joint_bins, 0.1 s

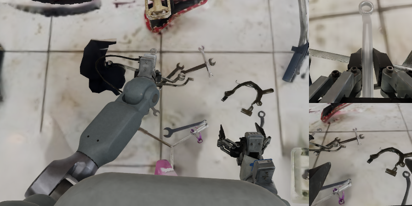R joints -113 74 28 122 12 -14 3, 310 -218 233, 82 9 -57, 12 -99 1, 101. L joints 50 -84 4 -65 -36 32 -29, 537 59 39, 57 -4 -82, -7 -100 -1, 14. Camera 103 15 1196, 25 2 -97, 7 -100 0

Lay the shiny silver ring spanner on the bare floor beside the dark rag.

128 128 128 128 128 128 128 255 126 131 132 126 123 127 125 0
